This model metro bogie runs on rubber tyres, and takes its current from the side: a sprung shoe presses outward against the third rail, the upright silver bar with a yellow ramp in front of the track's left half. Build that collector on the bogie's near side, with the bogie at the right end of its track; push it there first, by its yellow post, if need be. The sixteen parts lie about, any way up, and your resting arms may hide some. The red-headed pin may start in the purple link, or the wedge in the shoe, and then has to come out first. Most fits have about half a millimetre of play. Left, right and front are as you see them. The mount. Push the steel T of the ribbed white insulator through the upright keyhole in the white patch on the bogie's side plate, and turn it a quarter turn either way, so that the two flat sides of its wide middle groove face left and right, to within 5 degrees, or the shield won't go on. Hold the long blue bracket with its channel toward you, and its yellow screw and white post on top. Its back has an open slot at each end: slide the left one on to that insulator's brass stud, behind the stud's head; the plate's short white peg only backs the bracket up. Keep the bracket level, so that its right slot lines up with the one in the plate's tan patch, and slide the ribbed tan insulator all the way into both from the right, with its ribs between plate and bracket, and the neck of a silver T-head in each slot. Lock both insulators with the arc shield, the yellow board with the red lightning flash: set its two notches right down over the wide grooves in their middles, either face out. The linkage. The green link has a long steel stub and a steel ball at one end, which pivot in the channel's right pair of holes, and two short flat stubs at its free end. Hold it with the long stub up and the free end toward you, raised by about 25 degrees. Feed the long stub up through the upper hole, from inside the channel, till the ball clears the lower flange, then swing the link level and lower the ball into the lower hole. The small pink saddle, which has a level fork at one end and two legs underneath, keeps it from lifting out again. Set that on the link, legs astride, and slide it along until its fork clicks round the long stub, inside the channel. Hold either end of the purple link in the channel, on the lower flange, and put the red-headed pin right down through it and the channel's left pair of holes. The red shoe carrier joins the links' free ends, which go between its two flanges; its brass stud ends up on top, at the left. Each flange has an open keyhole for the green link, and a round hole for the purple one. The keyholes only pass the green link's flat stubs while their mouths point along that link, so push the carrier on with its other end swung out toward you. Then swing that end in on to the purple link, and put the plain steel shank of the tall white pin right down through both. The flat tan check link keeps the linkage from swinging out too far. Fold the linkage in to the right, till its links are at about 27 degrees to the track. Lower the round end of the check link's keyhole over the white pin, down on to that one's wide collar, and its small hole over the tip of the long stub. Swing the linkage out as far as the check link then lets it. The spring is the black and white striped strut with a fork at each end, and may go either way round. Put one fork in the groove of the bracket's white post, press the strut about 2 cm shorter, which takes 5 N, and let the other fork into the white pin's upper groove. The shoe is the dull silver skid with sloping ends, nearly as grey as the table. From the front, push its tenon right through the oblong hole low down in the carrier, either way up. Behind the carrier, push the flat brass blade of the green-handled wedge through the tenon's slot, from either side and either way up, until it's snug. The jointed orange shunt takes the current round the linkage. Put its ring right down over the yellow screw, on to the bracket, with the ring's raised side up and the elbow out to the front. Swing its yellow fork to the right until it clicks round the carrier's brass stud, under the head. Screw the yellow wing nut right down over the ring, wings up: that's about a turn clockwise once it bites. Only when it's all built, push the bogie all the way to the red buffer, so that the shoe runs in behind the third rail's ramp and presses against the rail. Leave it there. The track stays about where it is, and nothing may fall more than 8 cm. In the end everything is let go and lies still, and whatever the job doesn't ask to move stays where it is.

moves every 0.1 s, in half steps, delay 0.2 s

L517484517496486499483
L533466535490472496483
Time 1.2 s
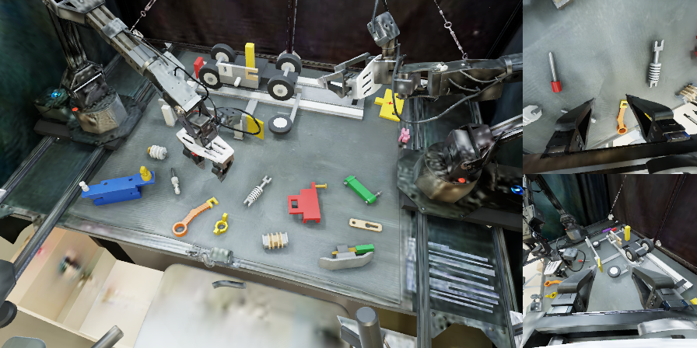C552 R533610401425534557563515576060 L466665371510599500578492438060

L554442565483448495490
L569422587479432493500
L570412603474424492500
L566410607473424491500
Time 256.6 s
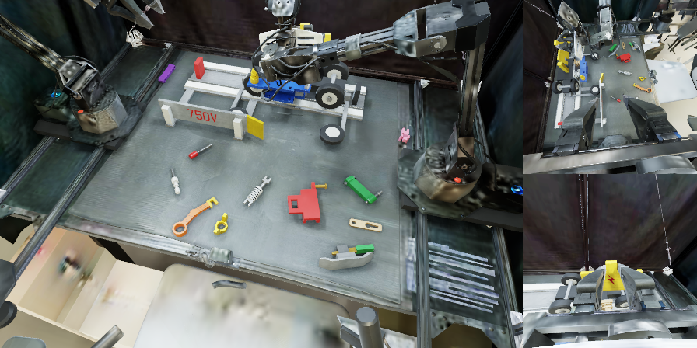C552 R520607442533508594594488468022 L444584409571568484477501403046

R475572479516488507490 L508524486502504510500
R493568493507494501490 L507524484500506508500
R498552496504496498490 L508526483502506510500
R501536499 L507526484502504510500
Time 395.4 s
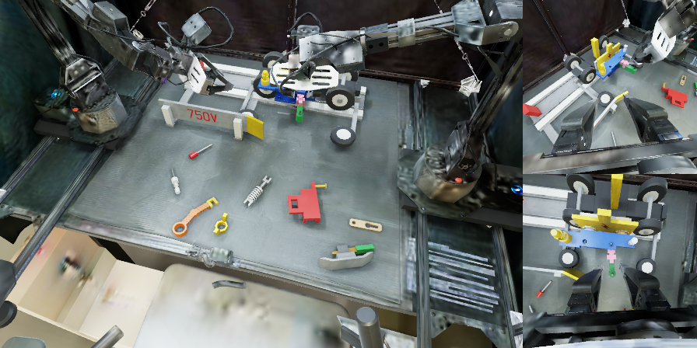C552 R522636413505586551600500491031 L476625414573555541551496414048

R503508500 L496536502504500510500
R503506500 L496536502506500511500
R501506501 L494536500504500510500
R503506500 L496538502506500511500
R503506500 L496536502504500510500
R503506500 L496536502504498510500
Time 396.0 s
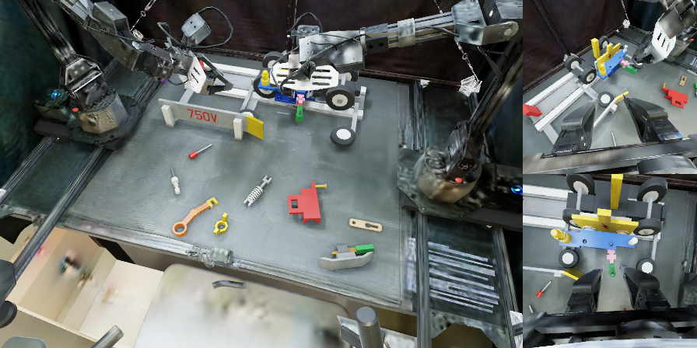C552 R522636414505585552600500491031 L476625414573555541552496414048

R503506500 L496536502504500510500
R503508500 L496534502504500510500
R503506500 L497534500504500510500
R503506500 L496536502504498510500
R503506500 L496536502504500510500
R513530507500500494500 L496534502504500510500
R520550514500502492500 L496536502504500510500
R523548514500502492500 L494534503504498510500
R520544519498502493500 L496536502506498511500
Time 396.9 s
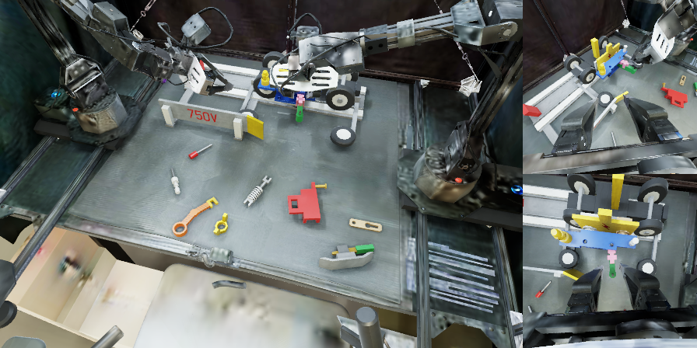C552 R522639414505585552600499492031 L476626414573555541551496414048

R515540522 L496534502504498510500
R515532519 L496536502504500510500
R513530518 L497534500504500510500
R513528515 L497534500504500510500
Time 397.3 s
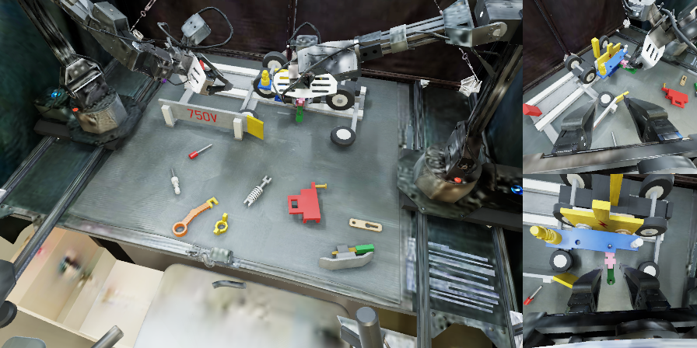C552 R523644416507585551600497492031 L476626414573555541552496414048

R513524512 L496534502504500510500
R502506510501502501500 L497534500504500510500
R492490506502502504500 L496534502504500510500
R493490504 L496534502506498511500
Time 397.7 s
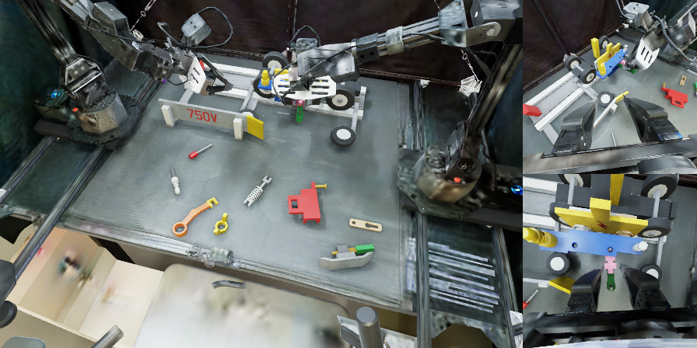C552 R523647418506585552600498492031 L476625414573555541551496414048

R496494504 L497536500506500511500
R502498504 L497534500504500510500
R502498504 L497532500504500510500
R502498504 L497534500504500510500
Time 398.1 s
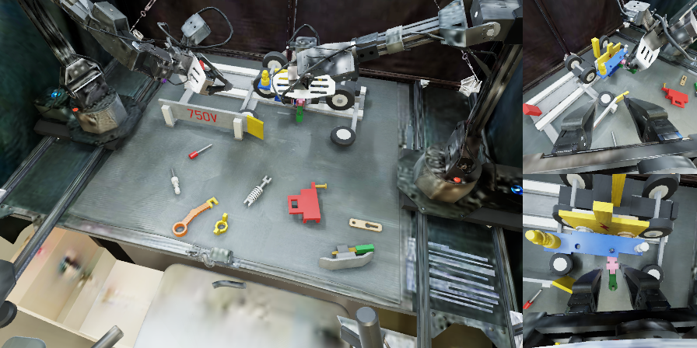C552 R522646418506585552600499491031 L476625414573555541552496414048

R500498503 L499532501506500508500
L497534500504500510500
R500498503 L496534502504500510500
R502498504 L496534502504498510500
R500498503 L496536502506500511500
R500498503 L497534500504500510500
R499498504 L499534501504498510500
R500498503 L497534500504500510500
R507498504 L497534500504500510500
R511496505 L497534500504500510500
R513496507 L496536502504500510500
R514496505 L496534502504500510500
R511500503 L497534503504498510500
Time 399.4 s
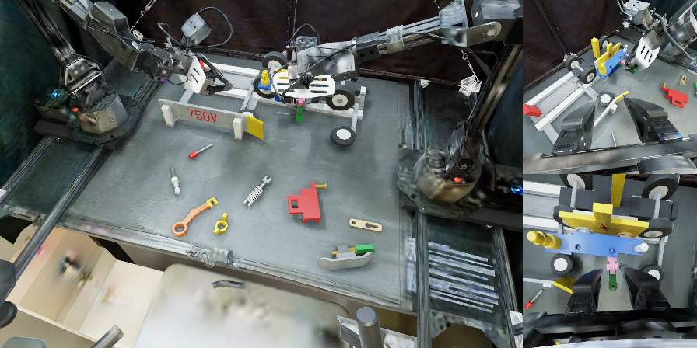C552 R522645418505585552600500491031 L476626414573555541551496414048

R504502501 L497534503504498510500
R499502501 L496534502504498510500
R497504500 L497534503504498510500
R499504501 L497534500504500510500
L497534500504500510500
L499534501504500510500
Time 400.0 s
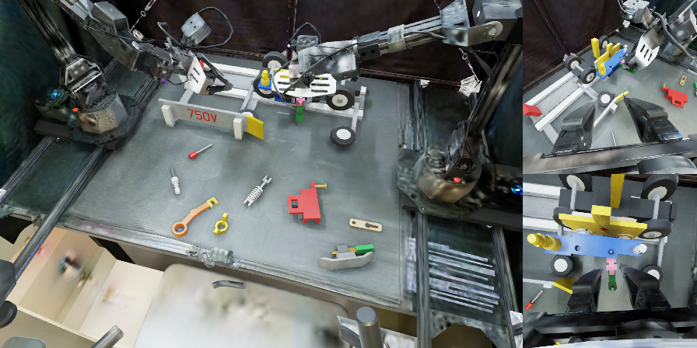C552 R522645419505585552600499491031 L476625414573555541551496414048

L496536502504498510500
L497534503504498510500
L497534500504500510500
L496534502504500510500
L497534503504498510500
L497534503504498510500
L496534502504500510500
L497534500504500510500
L497536503506498511500
L497534503504498510500
L499534501504500510500
L496536502504500510500
R499500501500500500479 L496534502504500510500
R500500500500500500479 L497534503506498511500
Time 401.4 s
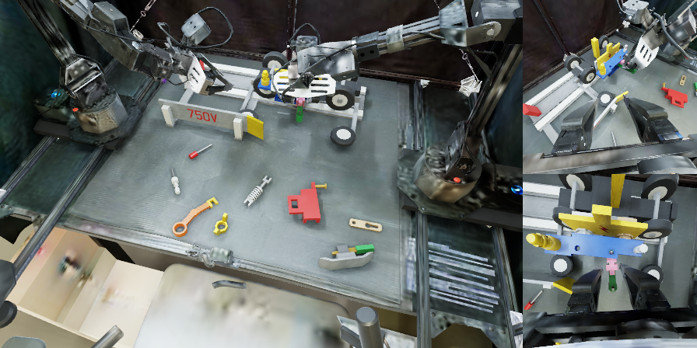C552 R522646419506585552600499491031 L476626414573555541551496414048

R500500500500500500488 L496536502506498511500
R500500500500500500489 L497534503506498511500
R500500500500500500489 L497534500506500508500
L499534499506500508500
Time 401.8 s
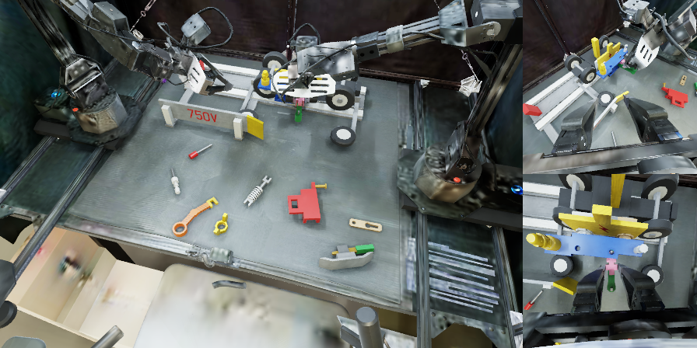C552 R522646419506585552600499491022 L475626414572555541552496415048

L497534500504500510500
L497536500504500510500
L497536500504500510500
L496536502504500510500
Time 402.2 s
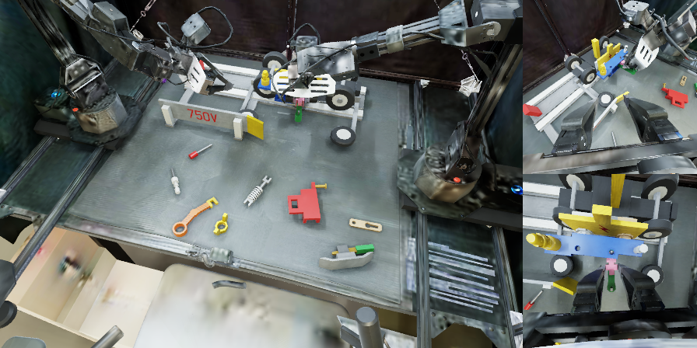C552 R522646419506585552600499491022 L476625414573555541551496414048

L497536500504500510500
L496534502504498510500
L496536502504498510500
L496534502504498510500
L497536500506500511500
L497536500506500511500
L497536500504500510500
L497536500504500510500
L497536500504500510500
R503500508500502500490 L497536500504500510500
R507500515501504499490 L496536502506498511500
R509502520 L496534502504498510500
R509502522 L496536502504500510500
R510502524501506499490 L497534500504500510500
R510500524500506500490 L497534500504500510500
R510500521 L496536502506498511500
R513502524 L497534500504500510500
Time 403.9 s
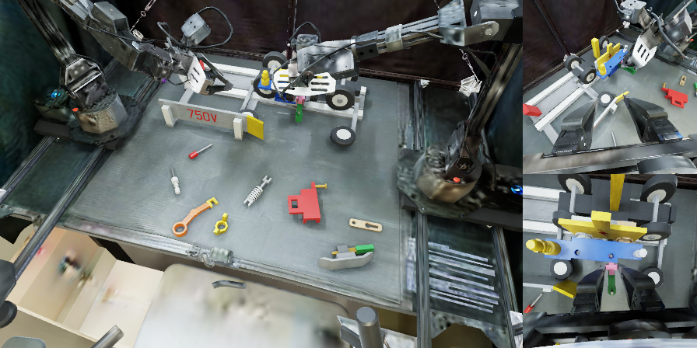C552 R523646420506585552599499490022 L476625414573555541552496414048

R513500521 L497534500504500510500
R510498518 L497536500504500510500
R512498520 L497536500506500511500
R509498520 L499534501504500510500
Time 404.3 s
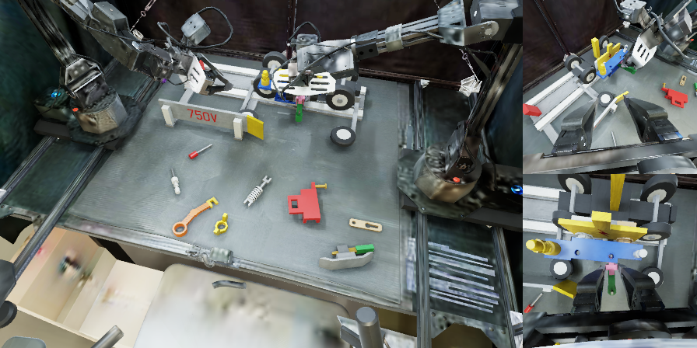C552 R523646420506585552599499490022 L475626414573555541552496414048

R512500520 L496534502504500510500
R512500520 L497534500504500510500
R510498521 L497534503506498511500
R510500518 L496534502506498511500
R510498521 L497534503504500510500
R509498520 L497534500504500510500
R510500521 L497534500504500510500
R510498521 L497534503507500510500
R510500518 L499534501506500508500
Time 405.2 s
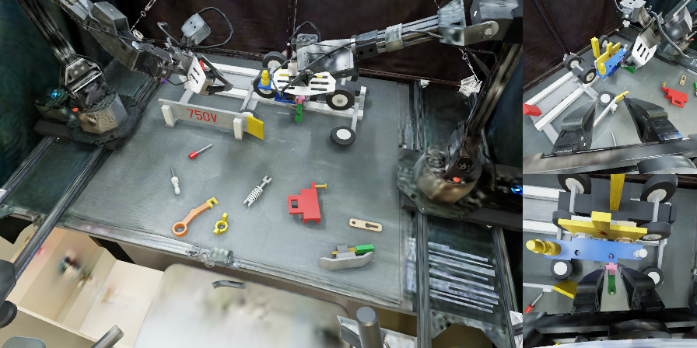C552 R523646420506585552599499490022 L475626414573555541552496414048

R510498518 L499534501504500510500
R510498521 L496536502504498510500
R510498521 L496536502504498510500
R510498518 L497536500504500510500
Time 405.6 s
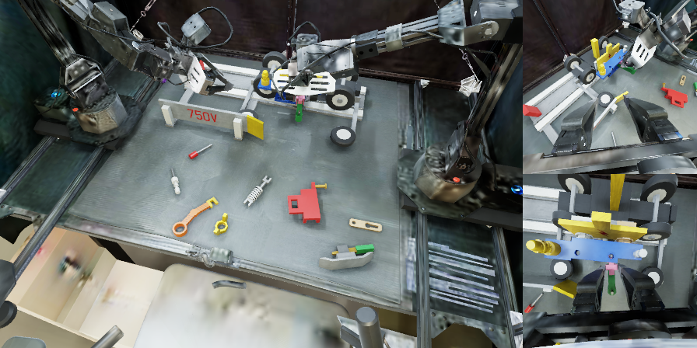C552 R523646420506585552599499490022 L476625414573555541551496414048

R512498511501498499490 L497536500504498510500
R510498504500492500490 L497536500504500510500
R511498503500490500490 L496536502506500511500
R508498497499488499490 L497536500504500510500
R505498491499484499490 L496534502504498510500
R507500493497482500490 L496536502504498510500
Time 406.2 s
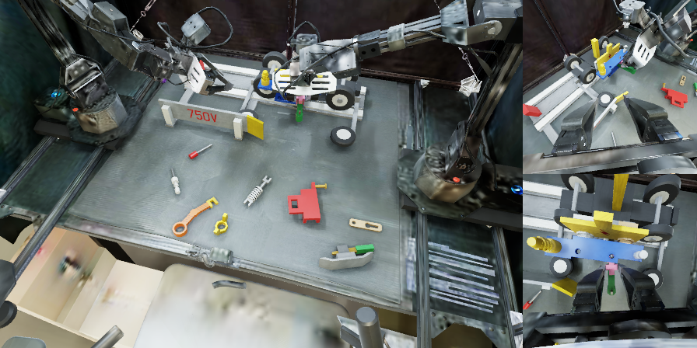C552 R523645420504585552600498496022 L476625414573555541551496414048

R507500493497484500490 L496536502506500511500
R504500498499490501490 L497534500504500510500
R502502504499498501490 L496536502504498510500
L496536502504498510500
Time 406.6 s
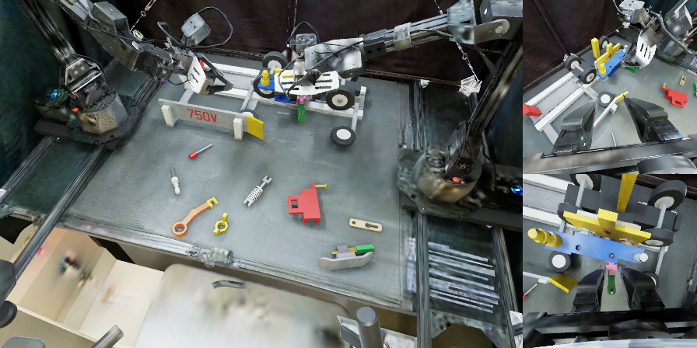C552 R523645420500586552600498504022 L476625414573555541551496414048

L497536500504500510500
L497534500504500510500
L497536500506500511500
L496536502506498511500
L497534500504498510500
L497534500504500510500
L497536500504500510500
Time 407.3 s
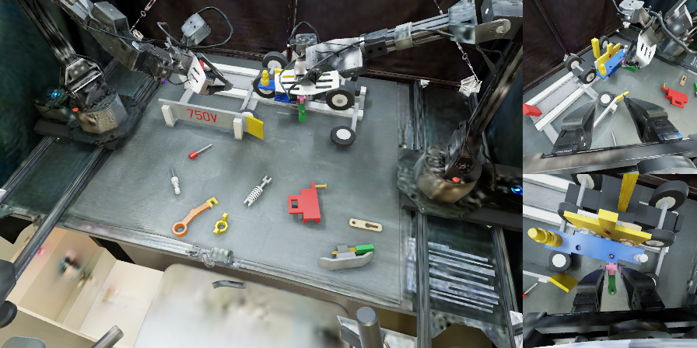C552 R523646420499586551600498505022 L476625414573555542552496415048

L499534499504500510500
L497534500504500510500
L497534500504500510500
L497534500504500510500
L496536502506500511500
L497534500504500510500
L496536502504500510500
L497534500504500510500
L496534502504498510500
L497534503504498510500
L496536502504498510500
L497534500504498510500
L497534500504500510500
L497534500504500510500
L497534500504500510500
L497534500504498510500
R500496500500500500527 L497534500504500510500
R499492499501500501527 L497534500504500510500
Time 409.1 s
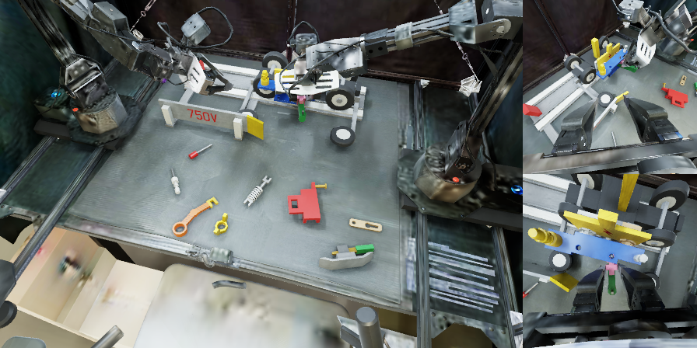C552 R523646421499586551600499505025 L476625414573555541552496414048

R494482492500500503519 L497534500504500510500
R488472478 L496534502504498510500
R489458471 L499534501504500510500
R484448465502496504500 L497534500504500510500
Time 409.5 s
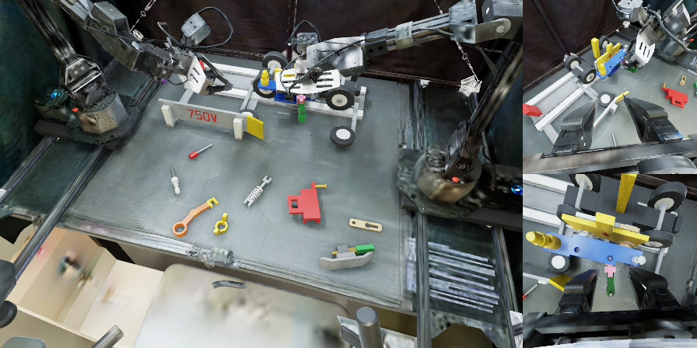C552 R524644421500586551600498503047 L476625414573555541552496414048

R481448465502494504500 L497536500504500510500
R482452469500494506500 L496534502504498510500
R487468479499496504500 L497534503504498510500
R490484488500498503500 L496536502504498510500
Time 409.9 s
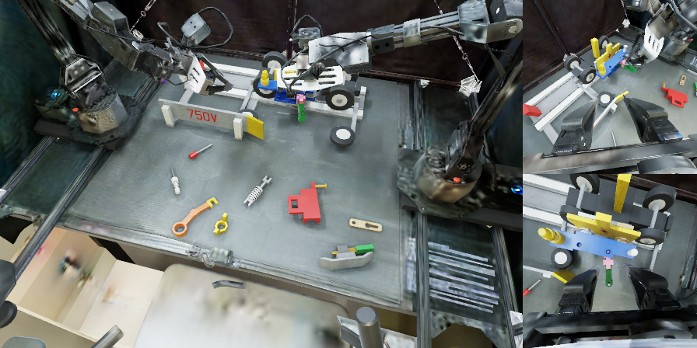C552 R524639417500586551600497504047 L476625414573555541551496414048

R487490490 L497534500504500510500
R486488489 L497534500504500510500
R487488490 L499534501504500510500
R486488492 L496536502504498510500
R487488490 L496534502504498510500
R487490490 L497534503504498510500
R487490490 L499534501504500510500
R487488490 L496534502504500510500
R486488489 L497534503504498510500
R486490489 L496536502506498511500
R487490490 L496536502504500510500
R486490489 L497536500504500510500
R487488490 L499534501504500510500
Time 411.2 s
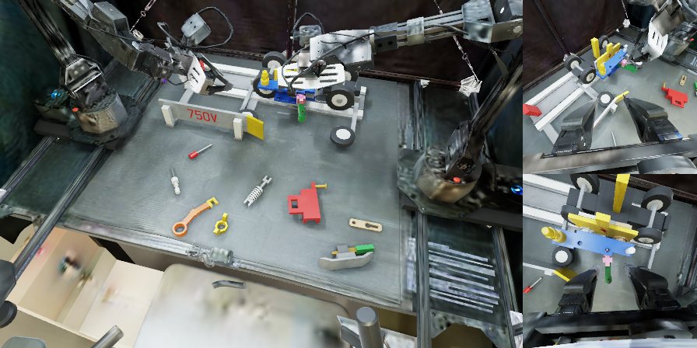C552 R525638417501586551600497504047 L476626414573555541552496414048

R486490489 L497534503506498508500
R487490490 L496534502504498510500
R487490490 L497534503504498510500
R486488492 L497536500504500510500
